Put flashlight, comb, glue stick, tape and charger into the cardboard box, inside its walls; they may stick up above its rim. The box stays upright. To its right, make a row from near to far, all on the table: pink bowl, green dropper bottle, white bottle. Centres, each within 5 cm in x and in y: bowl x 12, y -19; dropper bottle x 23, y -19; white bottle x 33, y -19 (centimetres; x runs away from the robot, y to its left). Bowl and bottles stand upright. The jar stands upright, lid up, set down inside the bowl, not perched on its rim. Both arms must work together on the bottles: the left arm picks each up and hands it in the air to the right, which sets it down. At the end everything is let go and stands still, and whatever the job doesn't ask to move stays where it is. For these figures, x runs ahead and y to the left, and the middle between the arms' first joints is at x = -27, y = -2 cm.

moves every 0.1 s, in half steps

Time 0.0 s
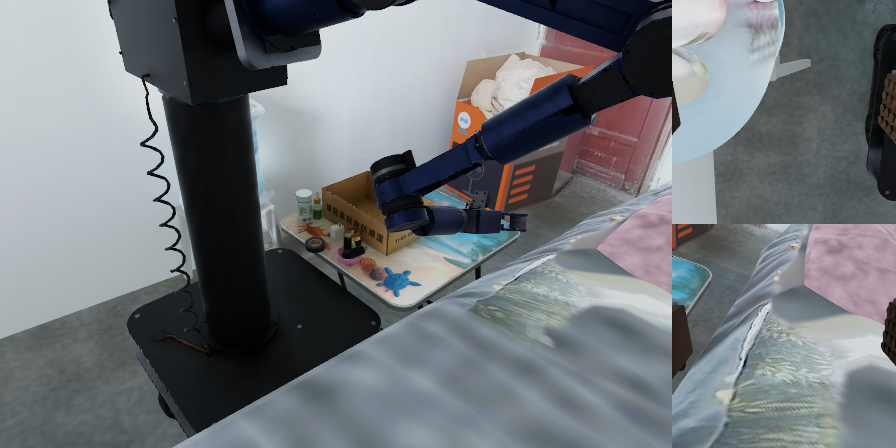C532 R585621447569537561572470437075 L411596616502600501563499422076

L519488507498508498500
R508496499 L535472519496516499500
R508496499 L557458532492526497500
R504496499 L572448538489532496500
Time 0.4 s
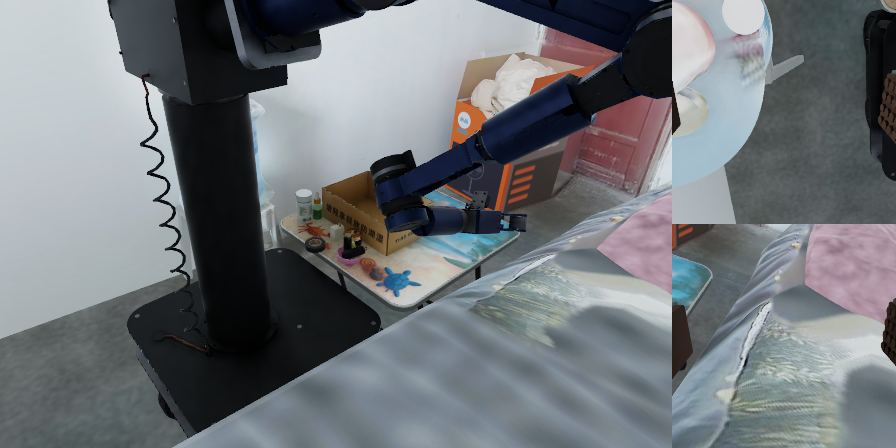C532 R585621447569538562572470437075 L420590619503600494549494413076

L576444539489532496500
L575444540489534496500
L575444540489534496500
L575444540490532497500
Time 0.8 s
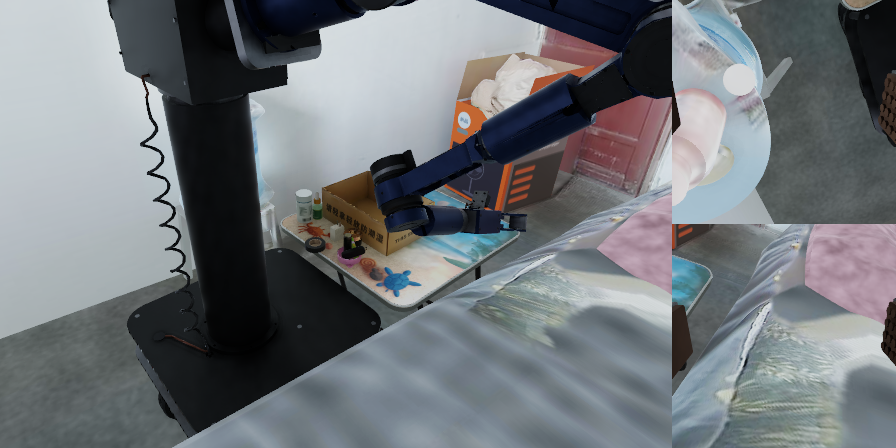C532 R585621448569538561572471437075 L436579626502599484524484404076

L560454534492528497500
L546464526493522497500
L522480515498510498500
L505494507
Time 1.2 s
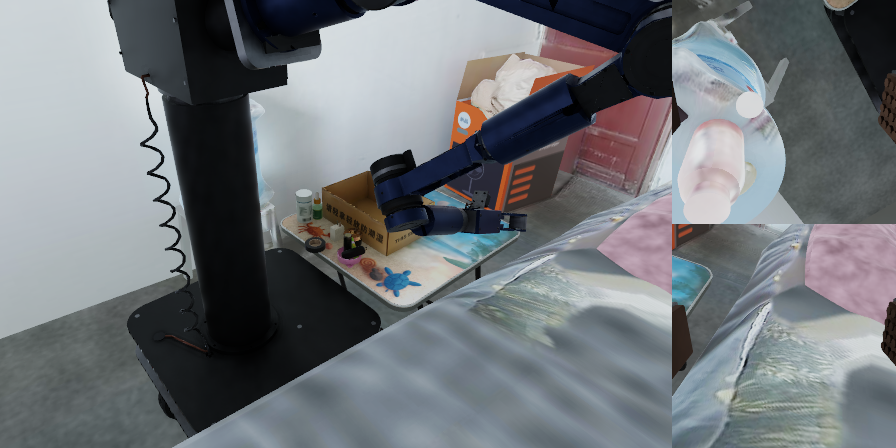C532 R585621448569538561572471437075 L444574630500598480511480403076

L499498504
L499498504
L499498504
L499498504
hold
L499502506500504500500
L502508516503516504500
L507514531503530508500
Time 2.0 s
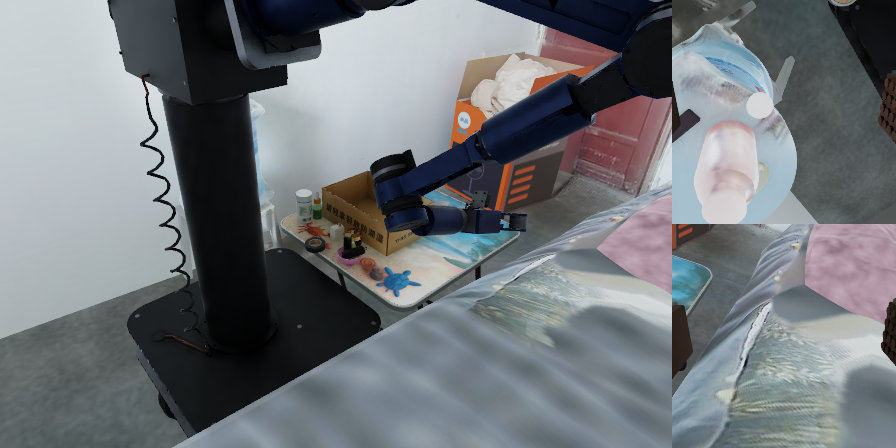C532 R585621448569538561572471437075 L445574632498598481503481402076

L511520547501544510500
L513528559502558514500
L515534564500566516500
L520538566498572516500
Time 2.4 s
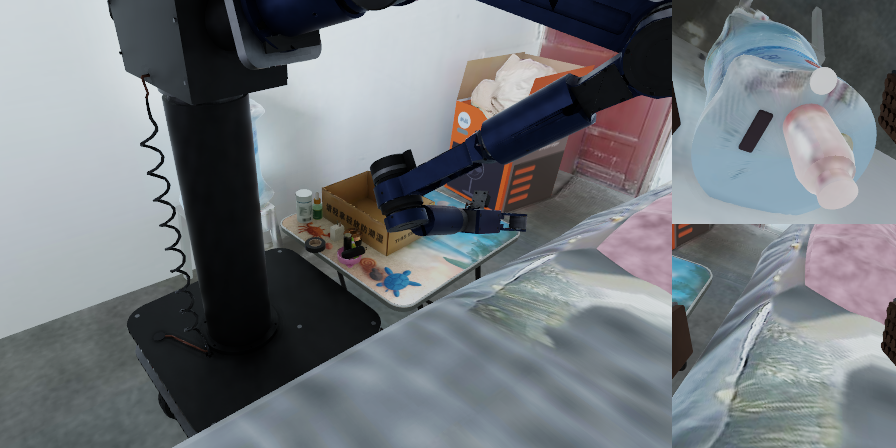C532 R585621448569538561572471437075 L448579643483597485467480408076

L524542569496576515500
L528546565492576515500
L529546558490574516500
L530546552490570516500
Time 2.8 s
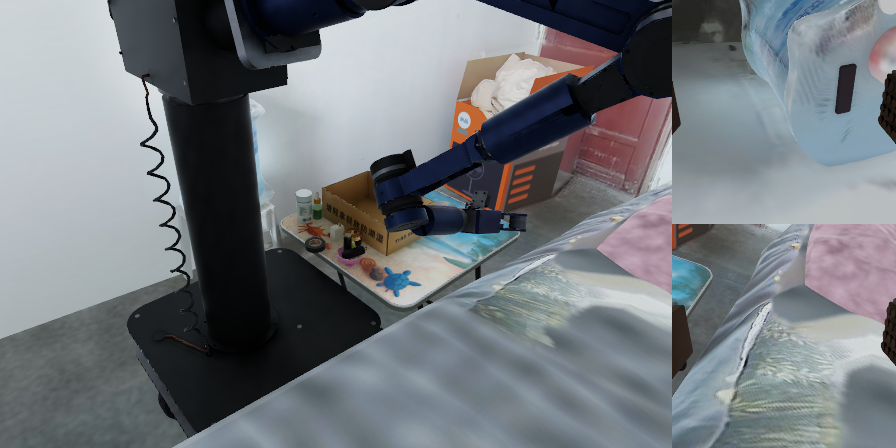C532 R585621448569538561572471437075 L455590658465594497421469447076

L528542542490562514500
L523536533492552511500
L518528524493538507500
L512518510495520505500
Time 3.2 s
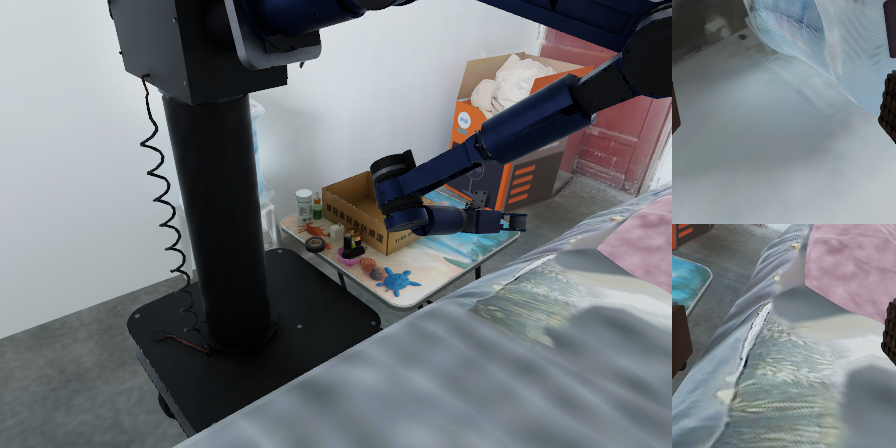C532 R585621448569538561572471437075 L459597663459591505411461477076

L503506504498506502500
hold
hold
hold
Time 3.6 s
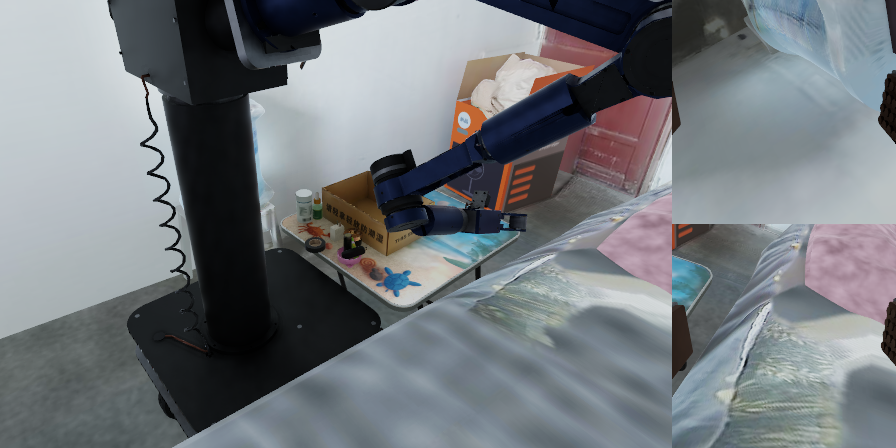C532 R585621448569538561572471437075 L460597664459591505410460480076

hold
L502502502500502500500
L505506505498508502500
L507512509496518503500
L512518512495526505500
L518526512493532507500
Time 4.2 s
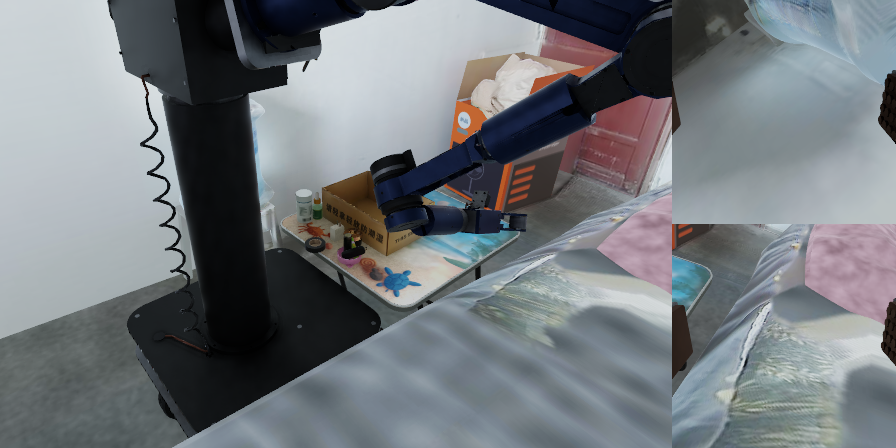C532 R585621448569538561572471437075 L462601666457590509410457495076

L520532515491538507500
L524538515489544510500
L528544514488552512500
L532548511486558512500
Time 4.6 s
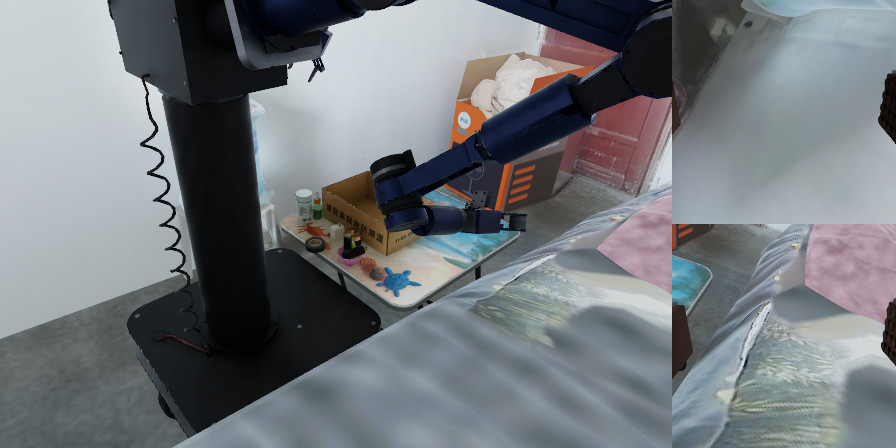C532 R585621448569538561572471437075 L468609669455588517418452532076

L533554505482560513500
L536560499480564513500
L535564493480570513500
L538570482478572515500
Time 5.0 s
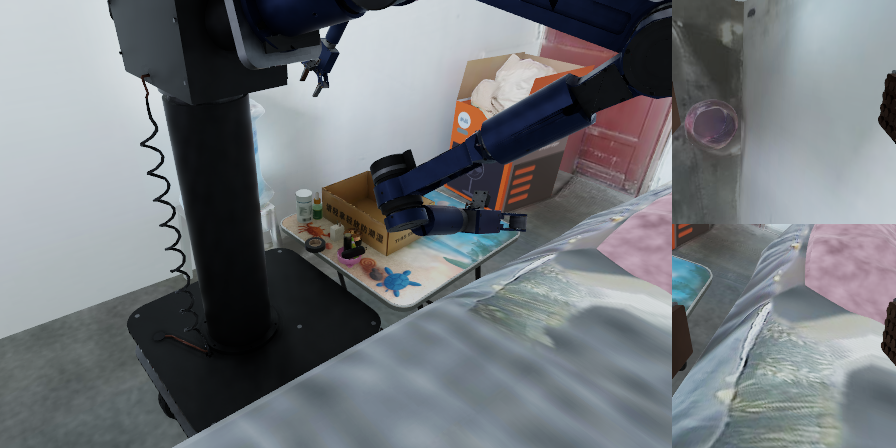C532 R585621448569538561572471437075 L476622668458587526451454574076

L540574468476574516500
L535576463474576516500
L533578449474578514500
L527576435474580514500
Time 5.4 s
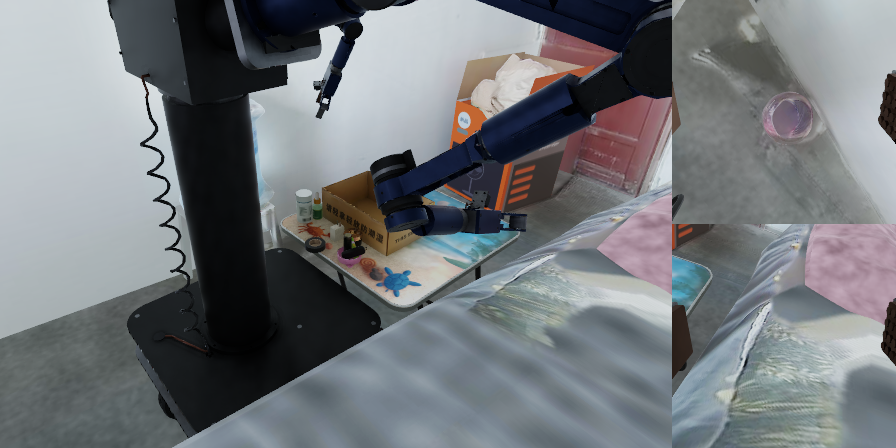C532 R585621448569538561572471437075 L484637660465588532499466594076

L518572429474580514500
L518570413473578512500
L512566401473578510500
L505560394473578510500
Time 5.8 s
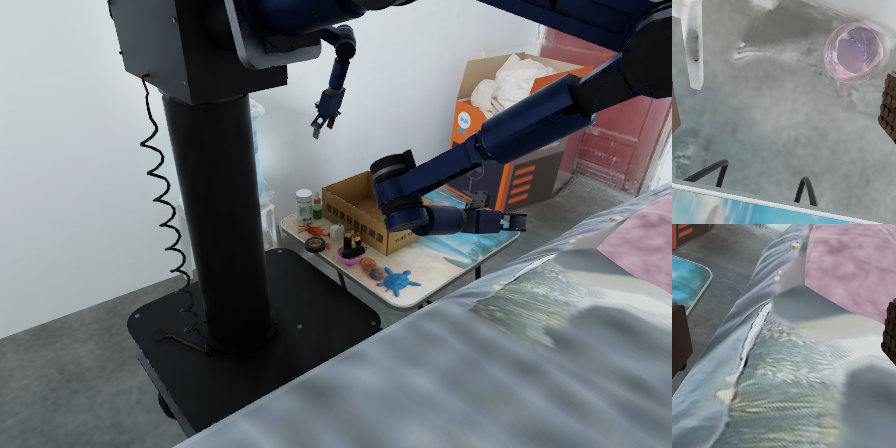C532 R585621448569538561572471437075 L488653639478592531563489577076

L496554387473576508500
L491546380475572506500
L484536379475568506500
L480528376476566503500
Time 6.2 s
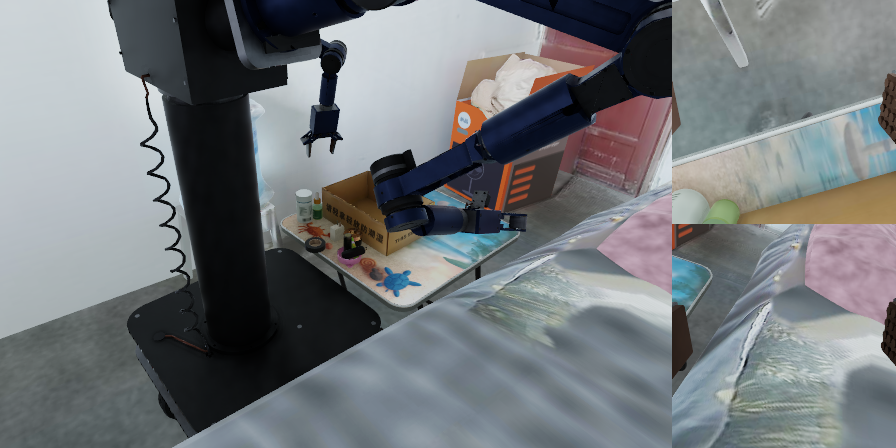C532 R585621448569538561572471437075 L486662613489597522594504533076

L474522378478562501500
L471514385478556499500
L470506391480550499500
L467502402484546498500
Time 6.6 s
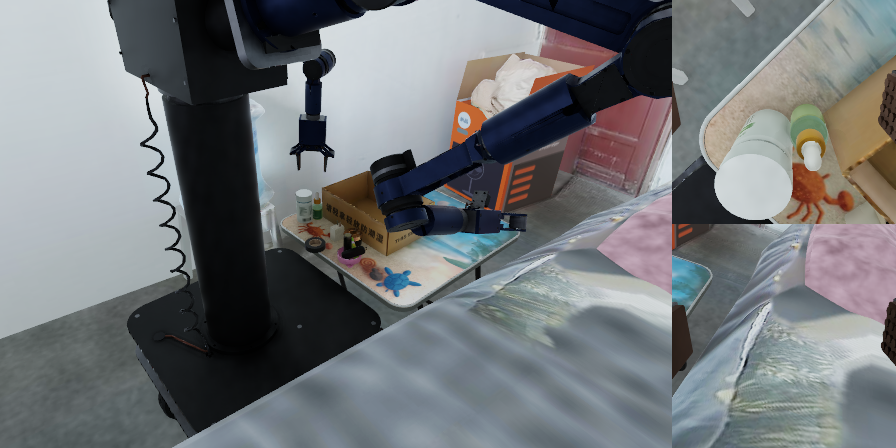C532 R585621448569538561572471437075 L480664589496599509600505491076

L471498411485540496500
L473496425486532498500
L477494441490526497500
L484494460493518497500
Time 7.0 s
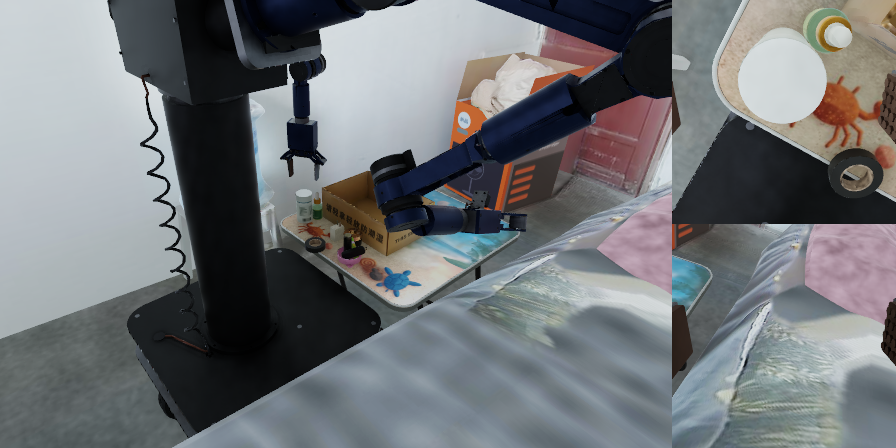C532 R585621448569538561572471437075 L475663574499600501595501469076

L491496477496510499500
L497500492
hold
hold
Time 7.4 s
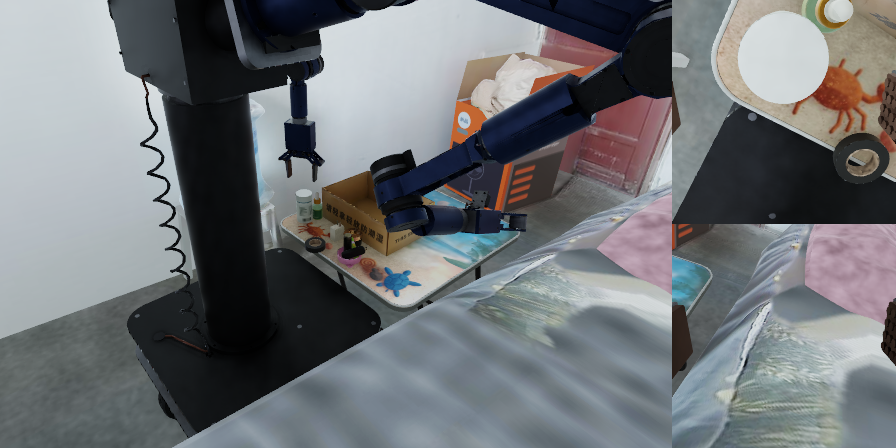C532 R585621448569538561572471437075 L474663572500600500594500466076

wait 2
L502510502
L502522502
L502528502
L500528502
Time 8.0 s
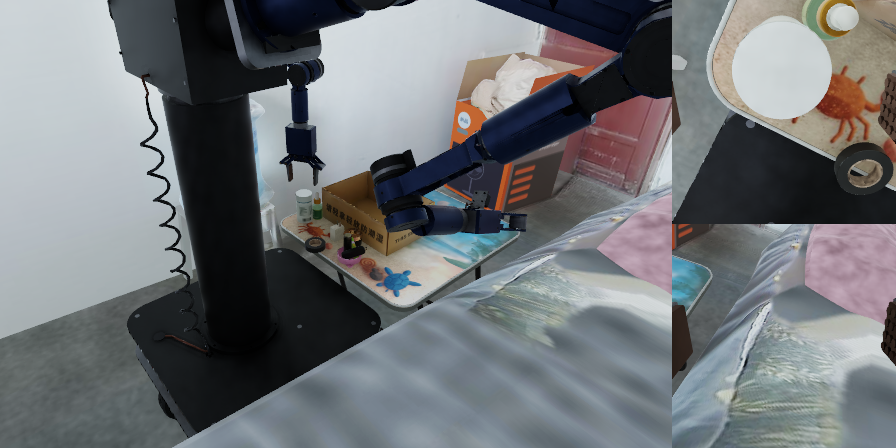C532 R585621448569538561572471437075 L475667573500600500594500466076

L500526500
L500528498
L500528498
L498528498
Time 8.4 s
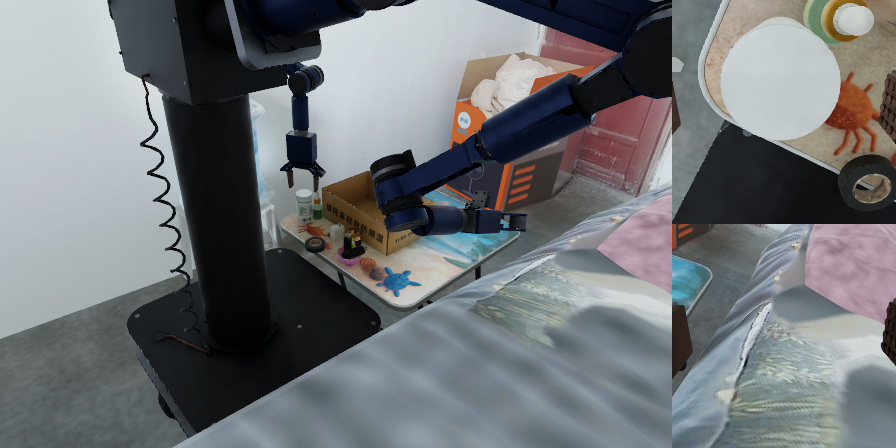C532 R585621448569538561572471437075 L475673573500600500594500466076

L498528500
L498526500
L500514498500500502467
L500504498500500502467
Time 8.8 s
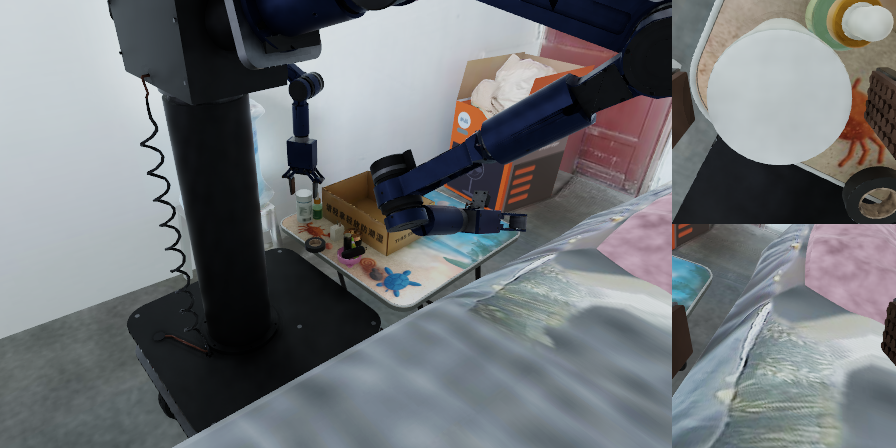C532 R585621448569538561572471437075 L475677573500600500594500466059

L502502500500500500475
L500502500500500500491
L500500500500500500491
L500500500500500500491
L500492500
L500482502
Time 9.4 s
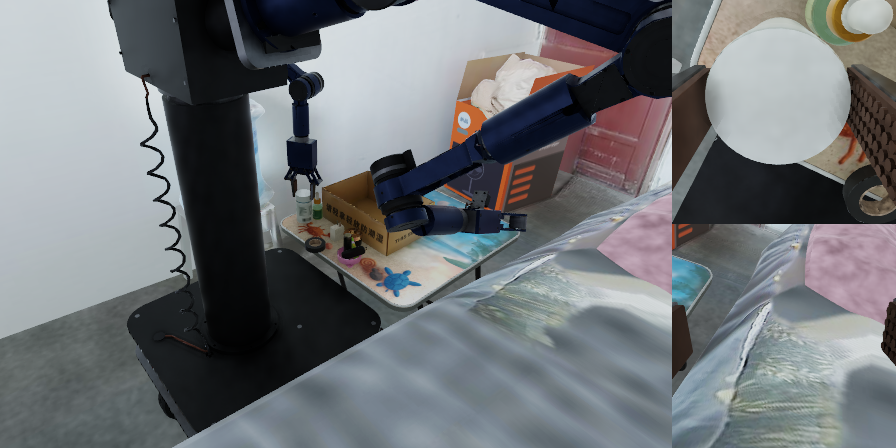C532 R585621448569538561572471437075 L475676573499600500594500465052

L496464501
L494452499
L504432489500496500490
L515414478500492500490
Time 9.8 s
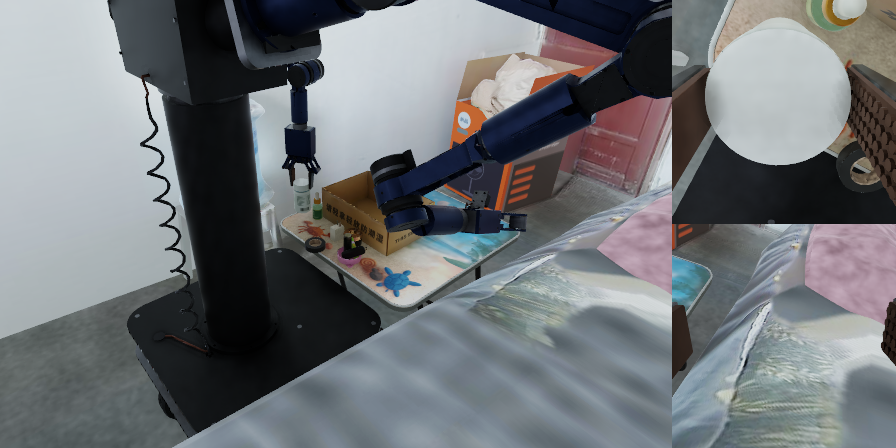C532 R585621448569538561572471437075 L474664571499600500595501468052

L541422460500488498490
L559438449500484498490
L564444442500482500490
L566444442500482500490
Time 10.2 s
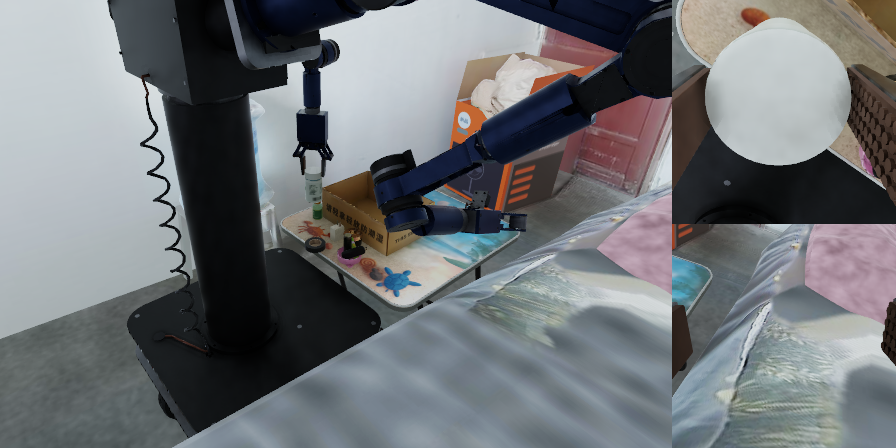C532 R585621448569538561572471437075 L485651561499600500598501481052

L568444440500484498490
L566444440500484498490
L564444440500482500490
L564444440500482500490
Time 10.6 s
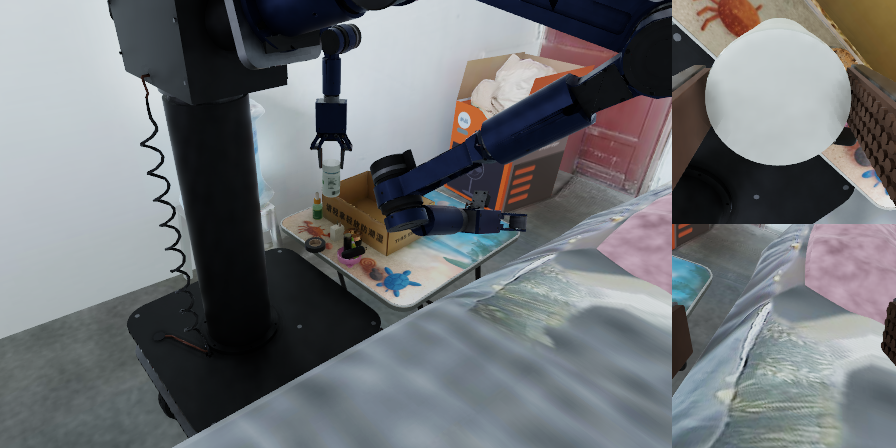C532 R585621448569538561572471437075 L499639549499600500600501495052

L554456452500488500490
L541466464500492500490
L521482481
L505494493
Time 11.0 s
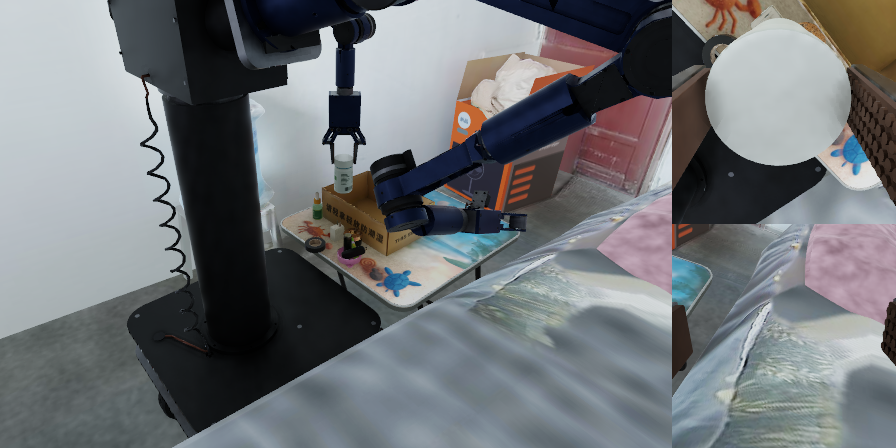C532 R585621448569538561572471437075 L506634542499600500600501499052

L500500500
hold
R499506504
R495520521496498503500
R488538540493496507500
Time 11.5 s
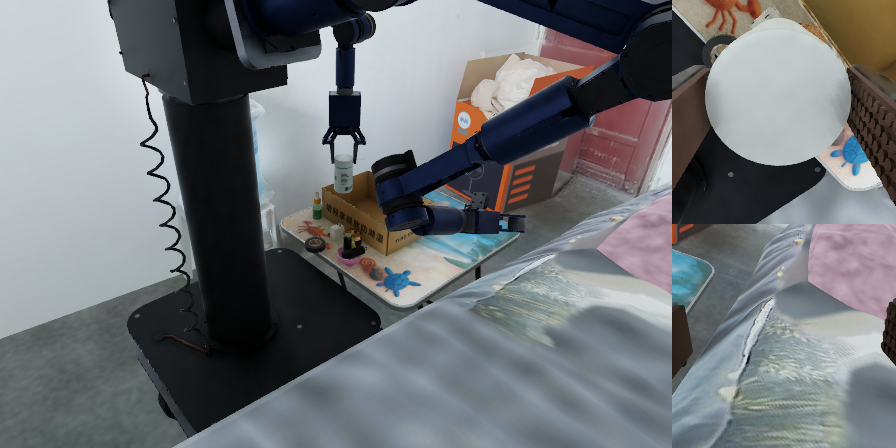C532 R584624450568540561573470438075 L506634542499600500600501499052

R475552566494494511500
R462562588492490513500
R449564610490486516500
R432560631490484518500
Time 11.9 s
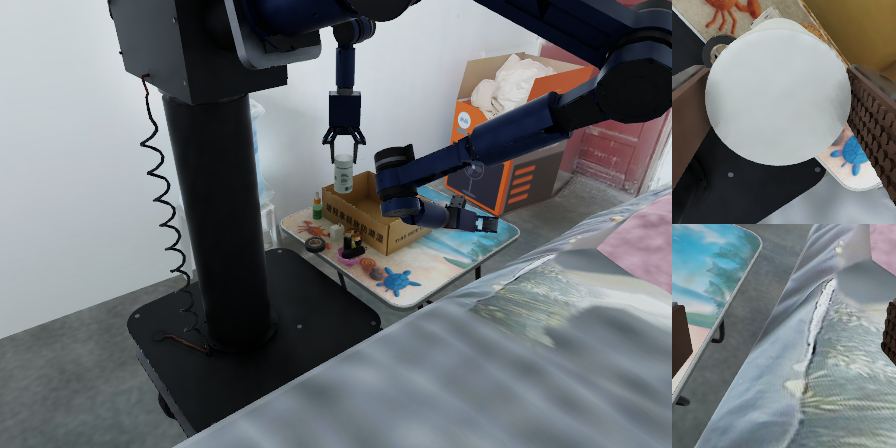C532 R575638469558552563580474447075 L506634542499600500600501500052

R413552648493480519500
R392540661495474521500
R376522664495470521500
R362504660495468521500
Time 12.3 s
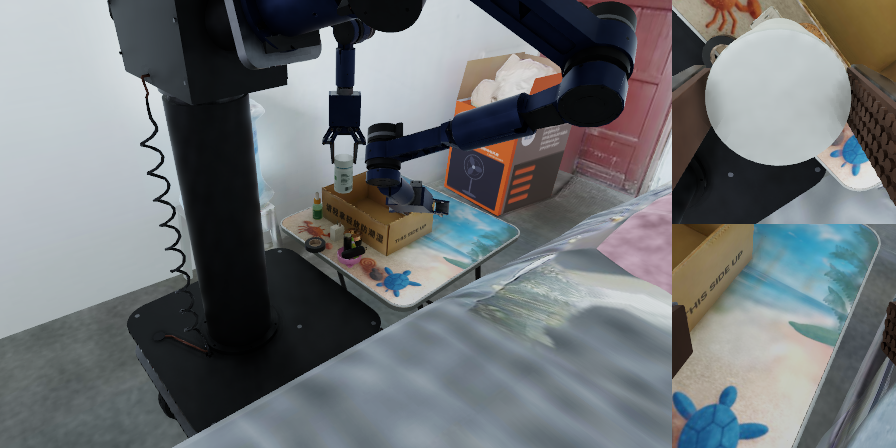C532 R552646501536563569592484465075 L506634542499600500600501500052

R352488651497466519500
R348474637499466518500
R353466616500468516500
R367460596502470512500
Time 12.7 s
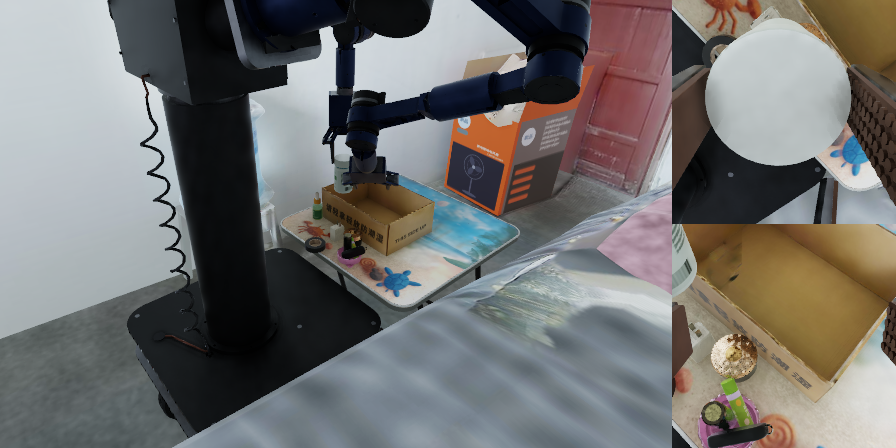C532 R521642527511567573599496489075 L506634542499600500600501500052

R387462571501476510500
R416470549501482508500
R449482528501490504500
R481492511
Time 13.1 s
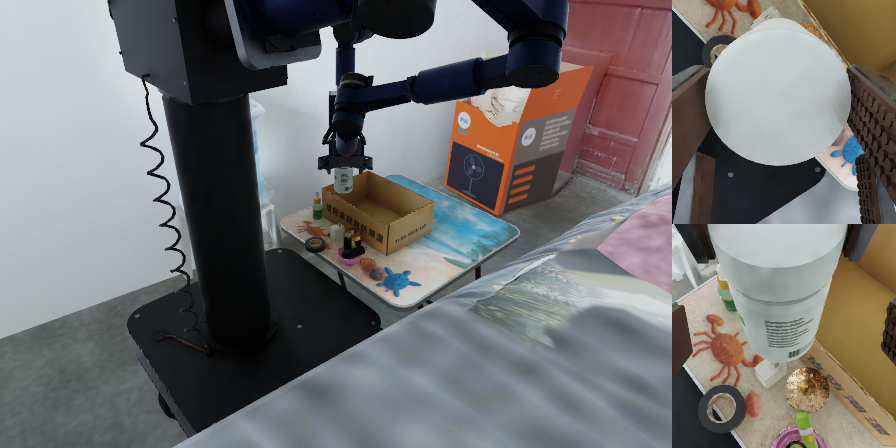C532 R506637536500567574600501500075 L506634542499600500600501500052

R494498503
hold
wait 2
R501508508
R500514516
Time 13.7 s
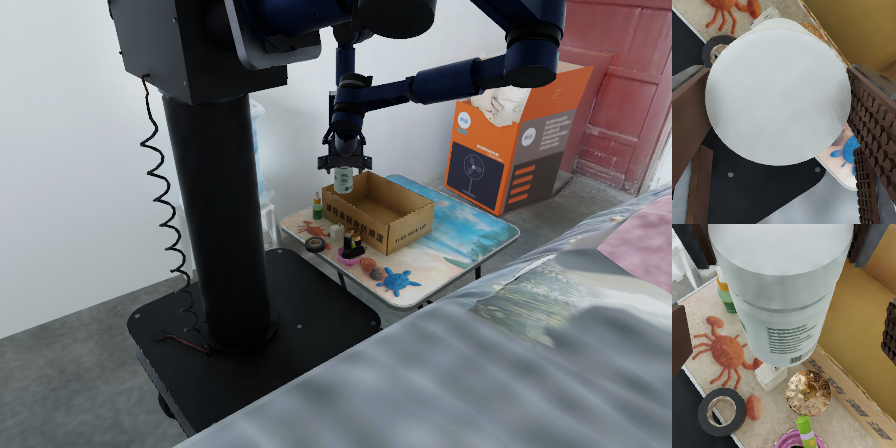C532 R506637537500567574600500500075 L506634542499600500600501500052

R499518518500498502500
R497518519
R501518518
R499516518
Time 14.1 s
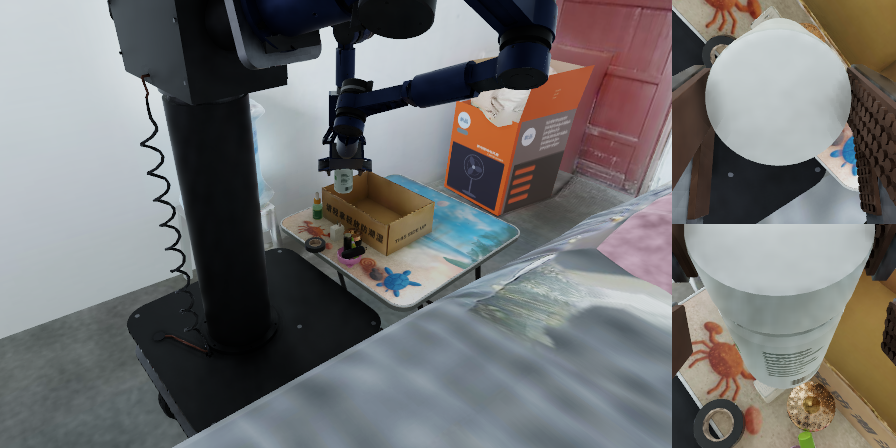C532 R506641542499567574600501501075 L506634542499600500600501500052

R499516518
R499518518
R497510510500500500467
R499502504500500500467
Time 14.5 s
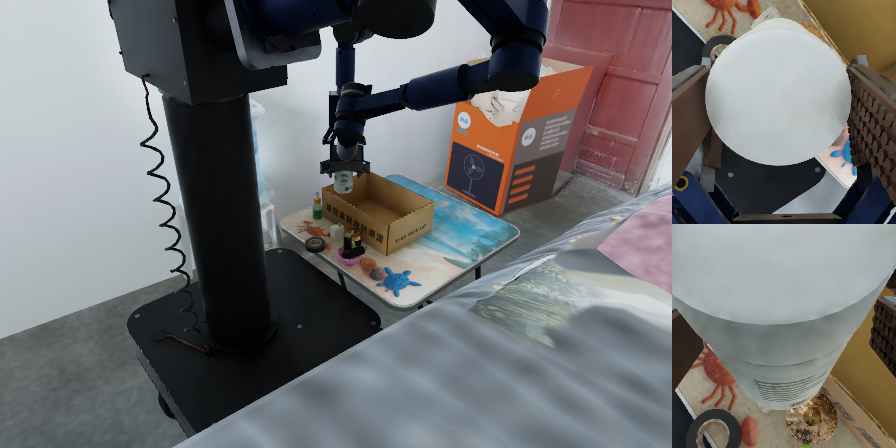C532 R506644545499567574600501501068 L506634542499600500600501500052

R500500500500500500475
R500500500500500500492
R500500500500500500492
R500500500500500500492
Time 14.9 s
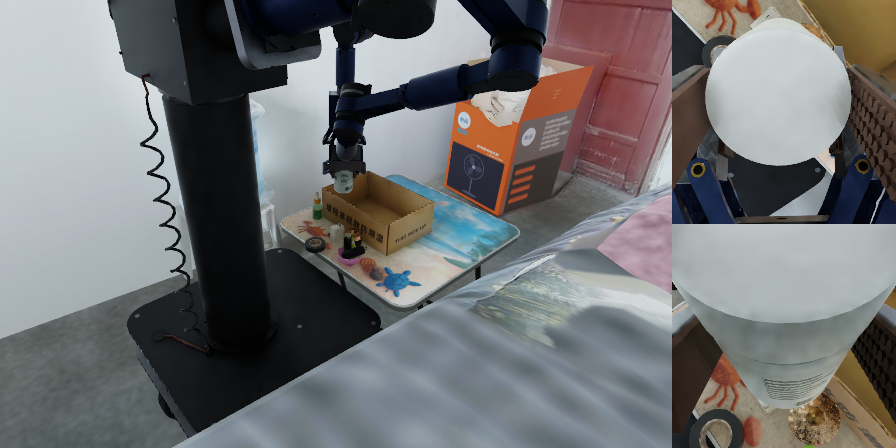C532 R506643545498567575600501501051 L506634543499600500600501499052

L500500500500500500518
L500500500500500500518
L500500500500500500515
hold
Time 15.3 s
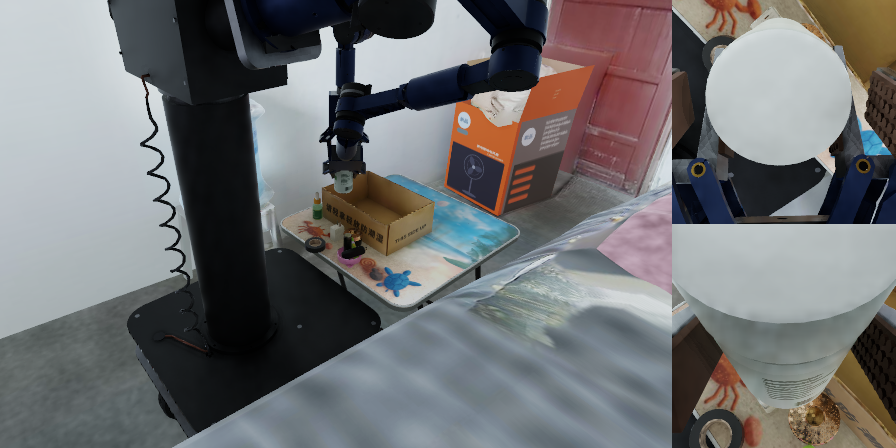C532 R506643545498567575600501501051 L506634543499600500600501499068

hold
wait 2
R500490500 L500484512
R500478500 L500468524
R509464495 L502448542
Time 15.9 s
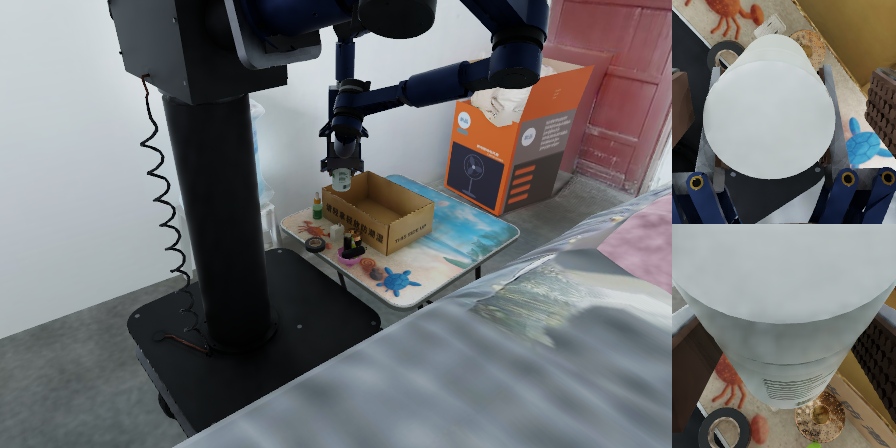C532 R505641544498567574600502501051 L505629546499600500600501500068

R520454487 L502434552
R545450473 L502434556502514498478
R563448460 L502442552502530498478
R575448457 L501444548500536500484
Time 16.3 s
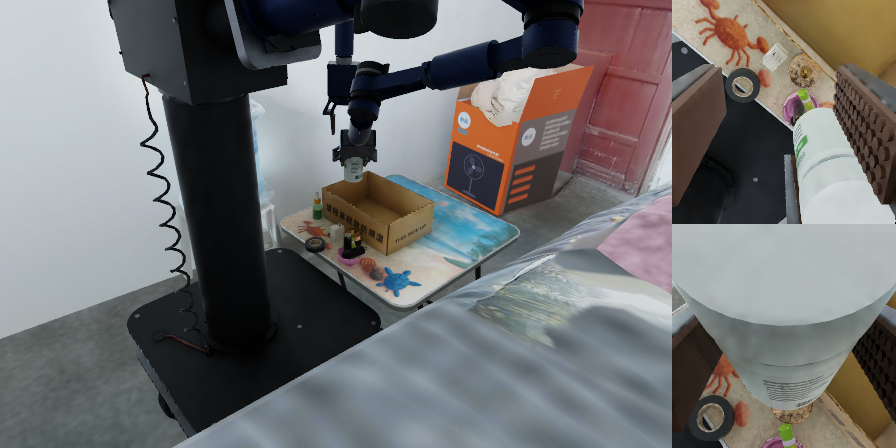C532 R514630538498567574600502501051 L505616557499600500599501484044

R575448457 L501444548500536500500
R573448457 L503444550500534498500
R573448457 L503446550500534498500
R575448457 L501444548500534500500
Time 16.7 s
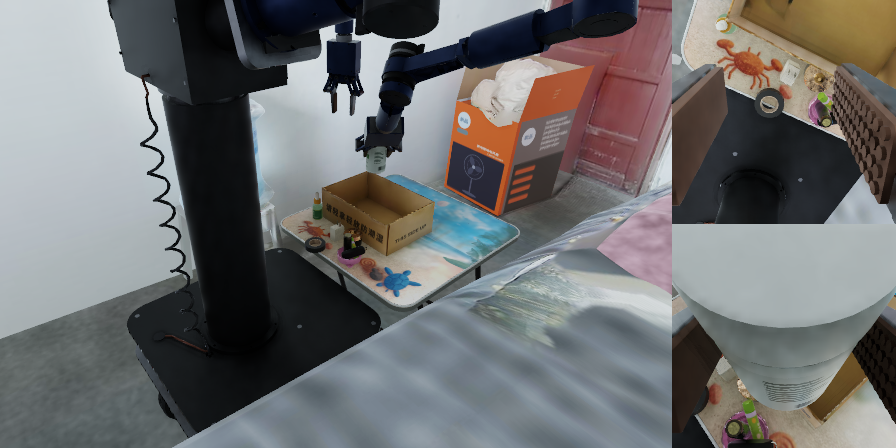C532 R526621530497567574600502502051 L505606566500600500592500461044

R574446455 L501444548500534500500
R560458465 L502454542500532498500
R547468475 L501464536500532498500
R524484486 L501480520500518500500
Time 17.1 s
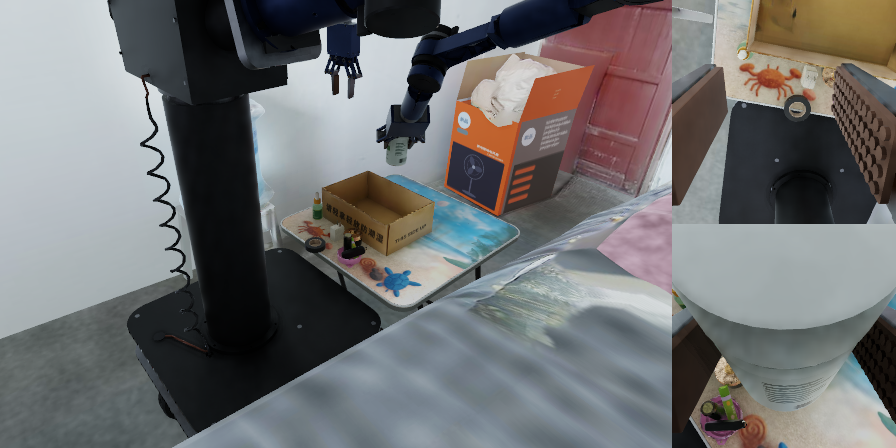C532 R538612522498567574600502501051 L505597574500600500578500438044

R510496497 L501494506
hold
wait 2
R505502503
R516512514502504500490
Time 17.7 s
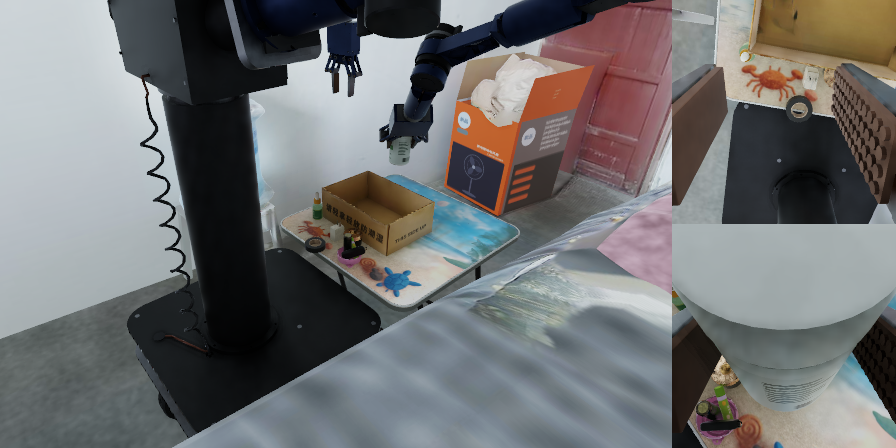C532 R540611522498567574600501501051 L506596576500600500578500437044

R532524526502508500490
R544538536502510502490
R557552546504512501490
R566564549504514501490
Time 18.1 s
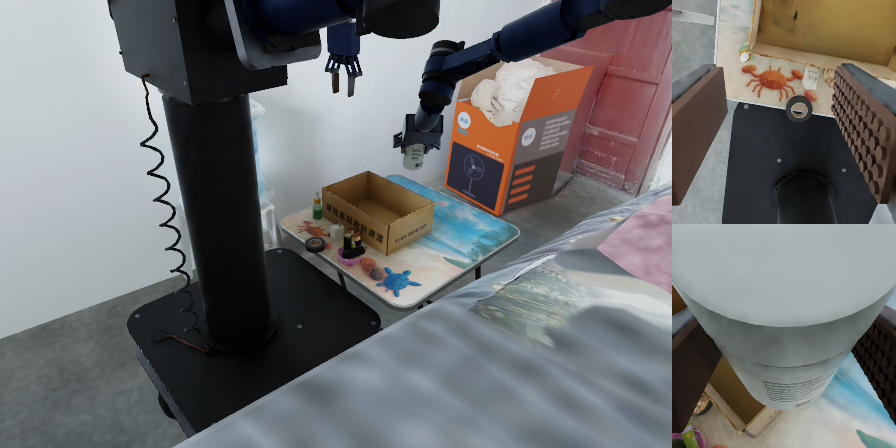C532 R550619530504565576600501493050 L506596576500600500578500437044

R572574548502516502490
R575584546502516502490
R575592540502516500490
R571598532502516500490
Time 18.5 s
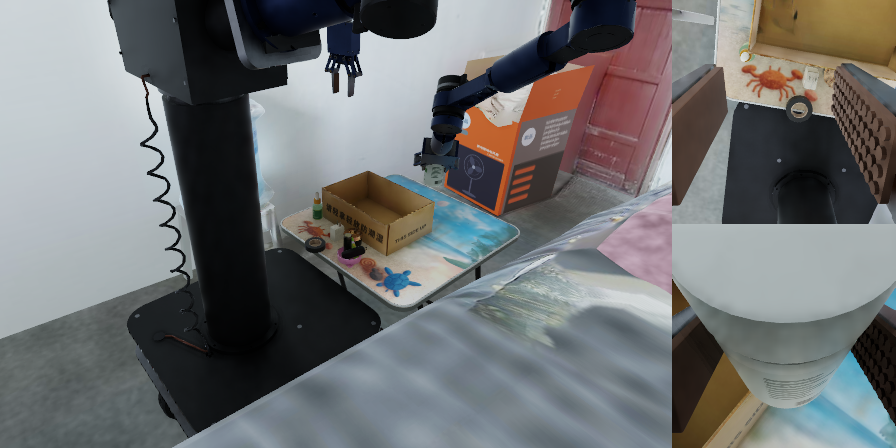C532 R569638540514563576598502479050 L506596576500600500578500437044

R564602523500516500490
R560604511500514500490
R553602504498512500490
R546602493496512499490
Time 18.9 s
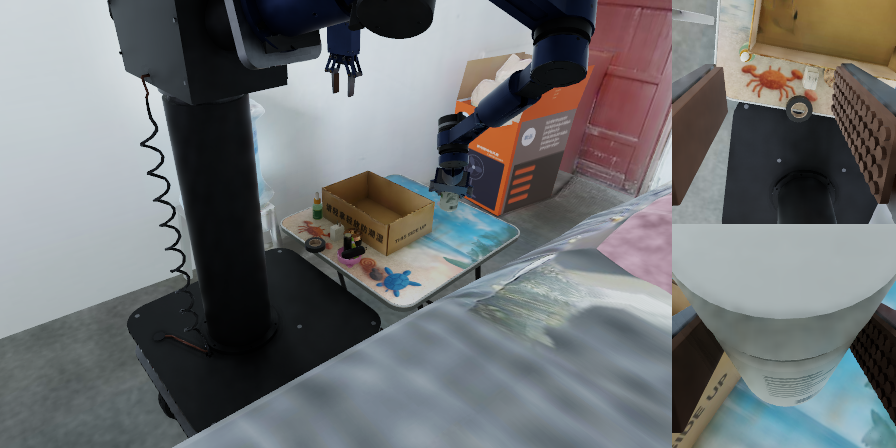C532 R583660542523564574595502469050 L506596576500600500578500437044

R537594489496512501490
R528588482496508501490
R521576479496508499490
R515566476496506499490
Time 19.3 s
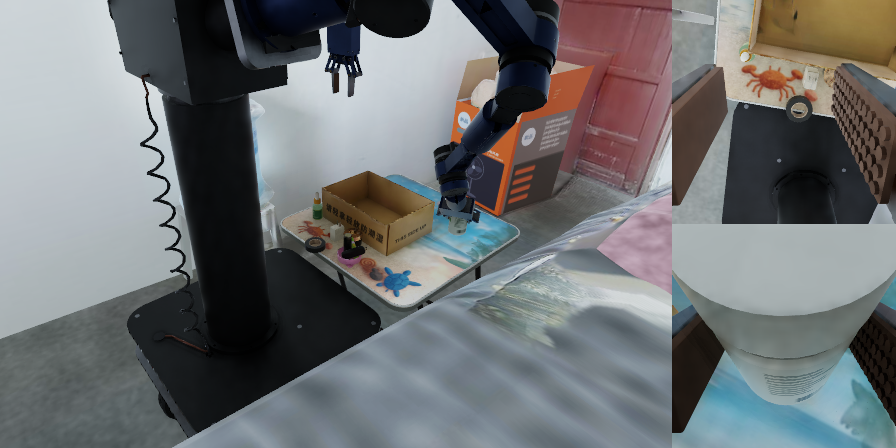C532 R589675539528565570593501463050 L506596576500600500578500437044

R509552478496504501490
R506538483
R503522492498502500490
R499508496
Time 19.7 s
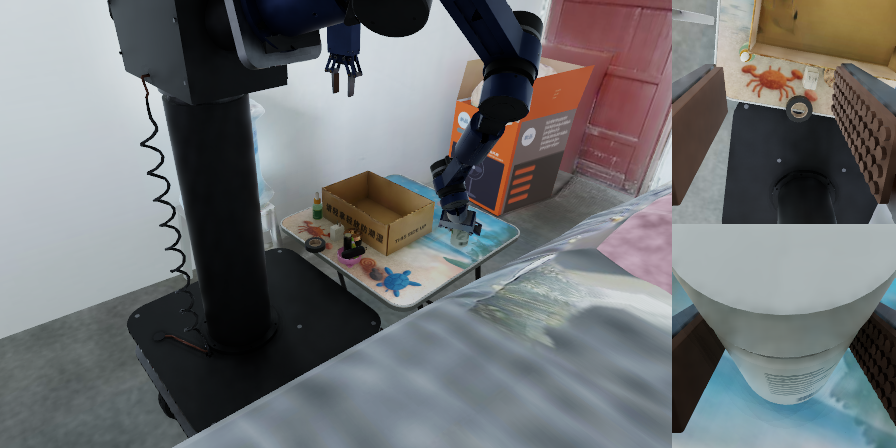C532 R591684535529567568592500460050 L506596576500600500578500437044

hold
hold
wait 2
R500508500
R500514502
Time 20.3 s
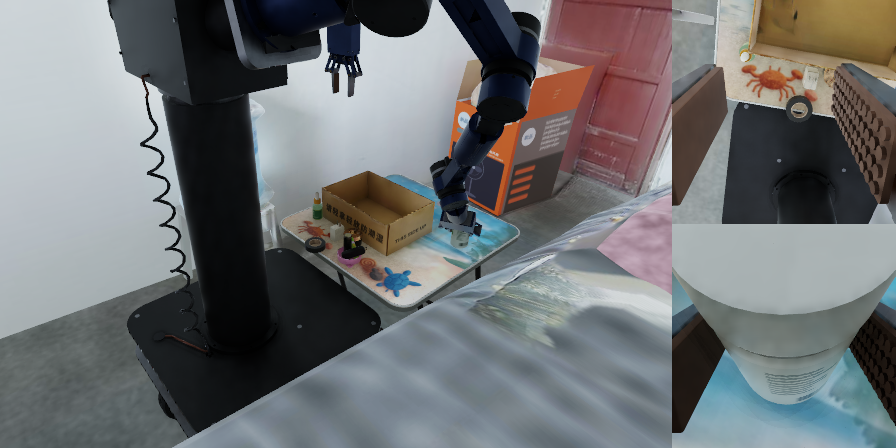C532 R591685535529567568592500460050 L506596576500600500578500437044

R498516500
R498514500
R500508500500502500525
R498502500500500500525
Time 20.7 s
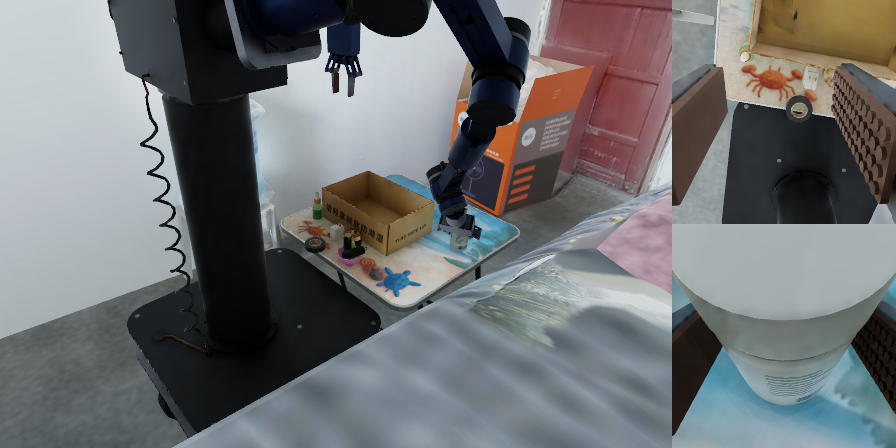C532 R591687535530567568592500460061 L506596576500600500578500437044

R498500500500500500520
R500500500500500500506
hold
hold
hold
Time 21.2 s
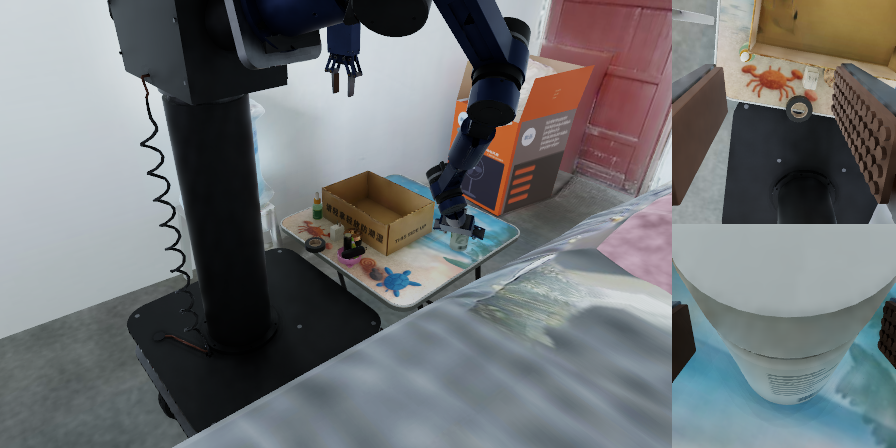C532 R591687535530567568592500460073 L506596576500600500578500437044

R493482481
R485464464
R483444440
R475432427
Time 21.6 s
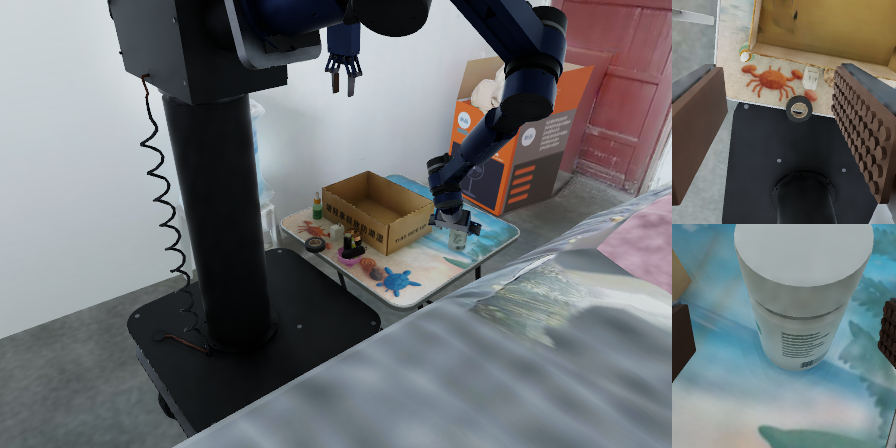C532 R585678528529567569592501461073 L506596576500600500578500437044

R482442434
R487454449
R492476473
R501494490
